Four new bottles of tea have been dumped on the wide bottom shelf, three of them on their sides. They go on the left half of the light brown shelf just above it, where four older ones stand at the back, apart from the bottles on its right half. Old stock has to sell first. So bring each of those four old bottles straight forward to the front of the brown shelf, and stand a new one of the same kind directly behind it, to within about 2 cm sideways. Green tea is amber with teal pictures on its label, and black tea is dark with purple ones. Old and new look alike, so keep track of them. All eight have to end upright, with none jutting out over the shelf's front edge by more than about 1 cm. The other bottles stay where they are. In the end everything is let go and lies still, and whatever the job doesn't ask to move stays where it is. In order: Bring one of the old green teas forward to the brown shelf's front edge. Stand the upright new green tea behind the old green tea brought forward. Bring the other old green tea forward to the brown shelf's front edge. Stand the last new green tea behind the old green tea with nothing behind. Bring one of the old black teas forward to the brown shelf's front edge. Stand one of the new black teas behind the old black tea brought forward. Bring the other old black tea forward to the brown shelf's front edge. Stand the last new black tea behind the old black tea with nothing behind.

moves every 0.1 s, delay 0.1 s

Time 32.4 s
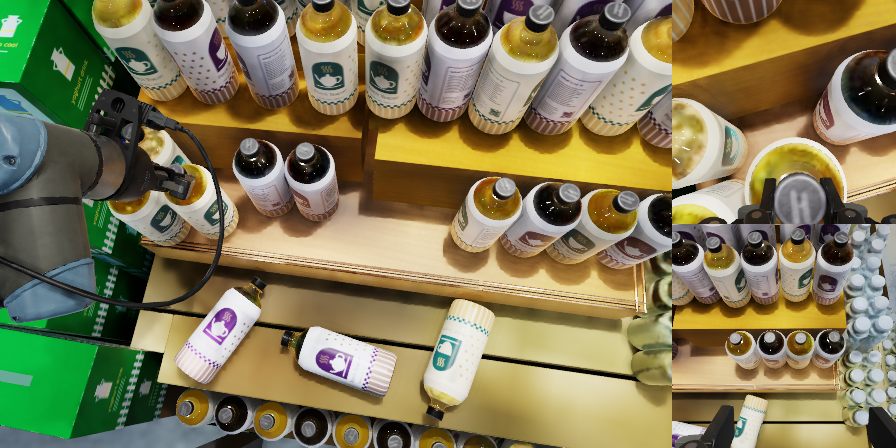C571 R583565267506587548599501485088 L430661325516593534591500459031

L498506483
L497505485
L499506491
L499506496
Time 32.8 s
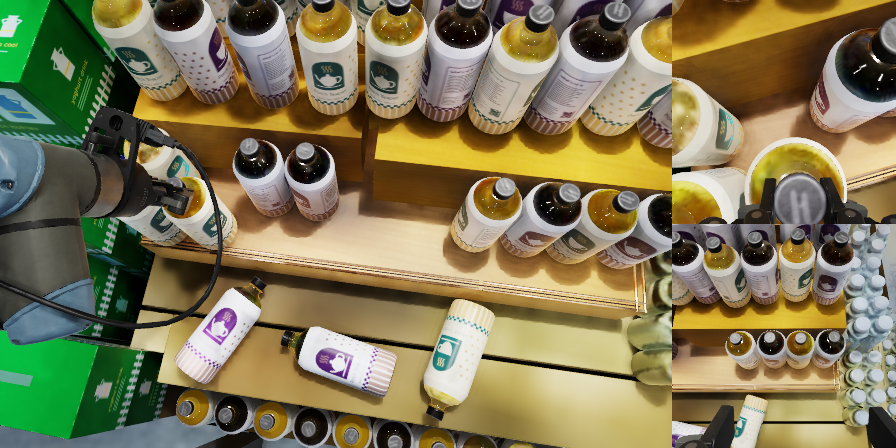C571 R583565267506587548599501485088 L429662320515593534591500459031

L500505499
L501504498
L500502498500500500527
L500501498500500500527
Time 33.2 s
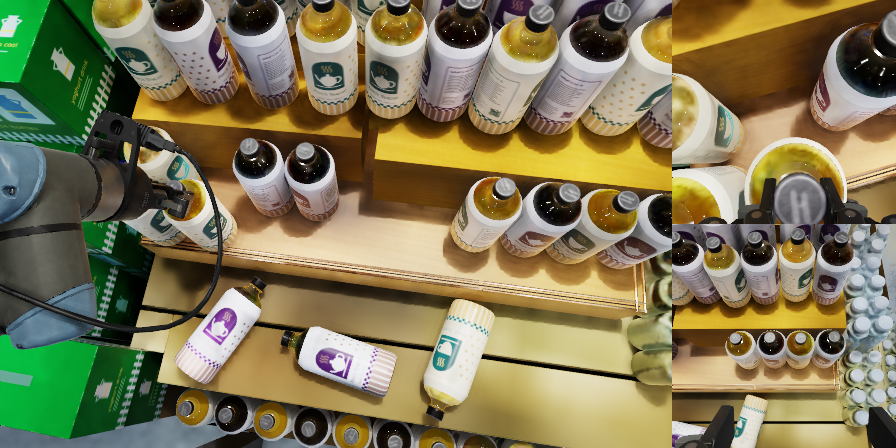C571 R583565267506587548599501485088 L430663320515593535591500459031

L499495496499500500527
L498490493499500500520
L497486493499500500508
L497486493
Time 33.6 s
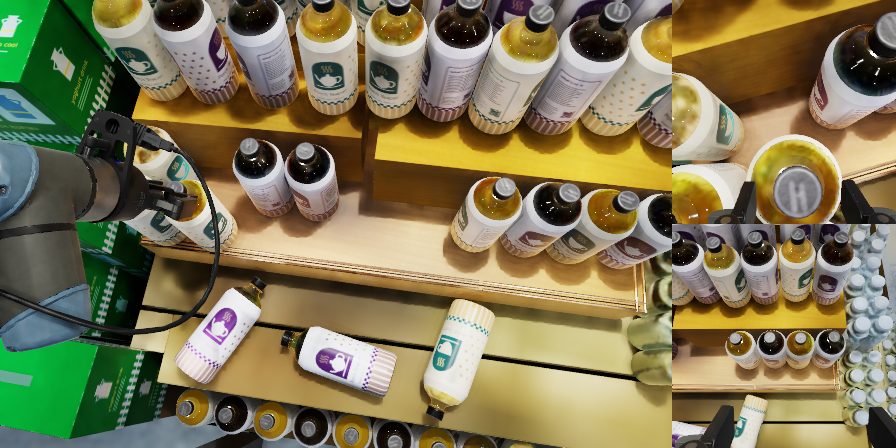C571 R583565267506587548599501485088 L429660319515593535591500459058

L498486493
L498485493
L498486493
L498487493
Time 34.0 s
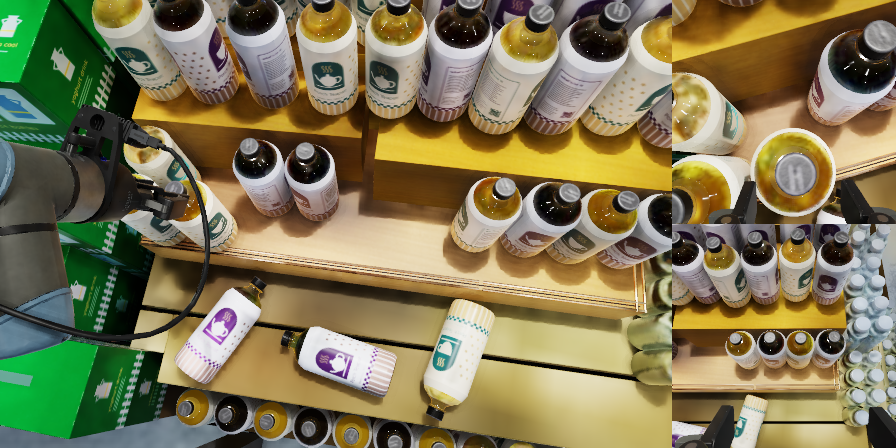C571 R583565267506587548599501485088 L428654316515593534591500459058

L498493495
L499498498
L500502499
L500502499
